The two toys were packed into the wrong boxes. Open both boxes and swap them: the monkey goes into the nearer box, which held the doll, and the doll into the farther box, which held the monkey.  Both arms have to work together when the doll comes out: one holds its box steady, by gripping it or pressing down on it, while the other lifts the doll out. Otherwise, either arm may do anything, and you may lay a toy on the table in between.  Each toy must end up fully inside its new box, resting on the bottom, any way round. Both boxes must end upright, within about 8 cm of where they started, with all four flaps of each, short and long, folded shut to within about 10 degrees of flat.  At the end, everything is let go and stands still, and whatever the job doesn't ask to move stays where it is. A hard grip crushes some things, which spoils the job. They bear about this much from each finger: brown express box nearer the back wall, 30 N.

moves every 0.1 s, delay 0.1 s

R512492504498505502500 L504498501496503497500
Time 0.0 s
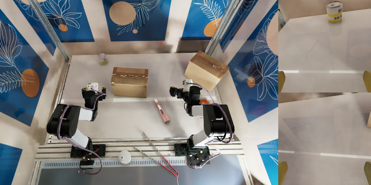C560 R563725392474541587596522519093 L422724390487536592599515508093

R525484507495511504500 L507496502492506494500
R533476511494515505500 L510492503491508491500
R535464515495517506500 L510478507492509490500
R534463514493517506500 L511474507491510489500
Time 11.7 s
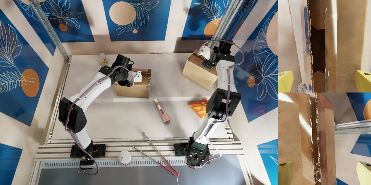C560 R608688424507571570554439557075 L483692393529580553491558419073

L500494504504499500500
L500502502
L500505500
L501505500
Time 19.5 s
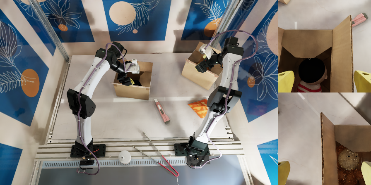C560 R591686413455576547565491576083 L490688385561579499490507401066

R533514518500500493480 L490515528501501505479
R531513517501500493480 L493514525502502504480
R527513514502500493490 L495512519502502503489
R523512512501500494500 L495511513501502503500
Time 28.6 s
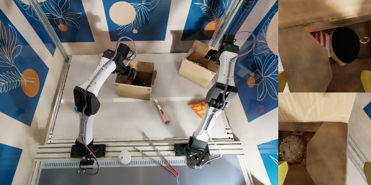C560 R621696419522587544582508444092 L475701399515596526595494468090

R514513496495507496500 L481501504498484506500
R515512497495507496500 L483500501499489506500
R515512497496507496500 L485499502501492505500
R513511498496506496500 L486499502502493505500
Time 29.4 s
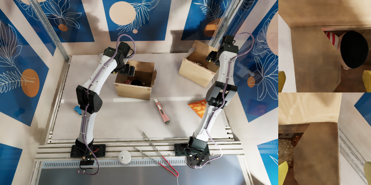C560 R624700418527589538578503438092 L471701401507596526598498482092

R500498501 L498498499
L500498499
R499498501 L500498498
L501498499
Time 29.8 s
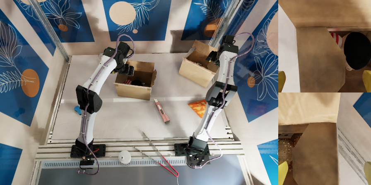C560 R625700418527589538578502438092 L470701401505596526599500484092

L501498499
R499498501 L501498499
R499497501 L501498499
R499496501 L501498499
R499495501 L501498499
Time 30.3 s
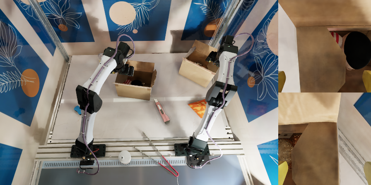C560 R625701418527589537578502438092 L470701401505597526599500484092

R499495500
R496507509502498499500 L503509504501501499500
R493519518503496498500 L504520508502502498500
R492520519503495498500 L505520510503502498500
R492518518505495496500 L506517512506502496500
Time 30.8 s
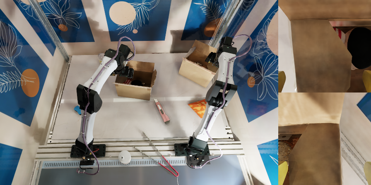C560 R625704419528588538578503438092 L469708399502598521599501484092

R489519517505494496500 L506512514509503494500
R493519507503494497500 L497507510508503494500
R501506501505496498500 L491497511507503494500
R507491498506497498500 L486488513507503494500
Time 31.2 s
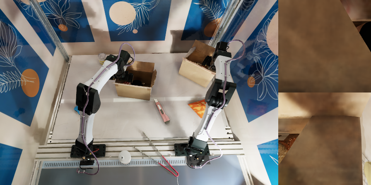C560 R623715421527588539580502440092 L467717398502598520599501483092

R507482499507497499500 L484485512506503495500
R507476498506497499500 L488480507505504496500
R503476495503496500500 L491475505504504497500
R501478494501496501500 L495473503504504497500
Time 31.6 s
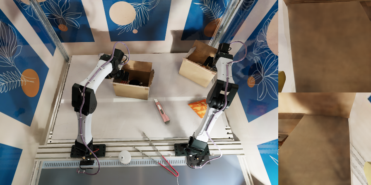C560 R626712419528586543580503440092 L461715400504598521599499484092

R502478493500497501500 L496470503503503497500
R503476492500497501500 L493468503503503497500
R504473491 L491467503503502497500
R506471489501498502500 L488472503501502497500
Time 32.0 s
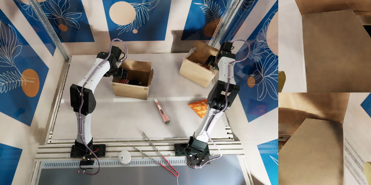C560 R627708419527586544581504441092 L459710401506597523599498483092

R508469487501498502500 L486474502500503497500
R509468486501498502494 L485473502500503496486
R508468486501497503494 L487475502499503495486
R507471487501497503480 L488478502499503495470
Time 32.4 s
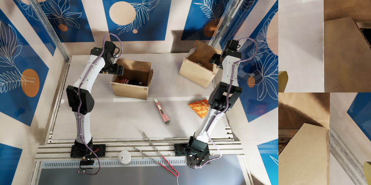C560 R631702416527585545580506440089 L454701402508597524599496484082

R506474489501496504483 L488482504499504495477
R509470495505496500470 L487497505497504496464
R513465501509496497478 L486509506495504498475
R513478498509497493471 L496501504498504493494
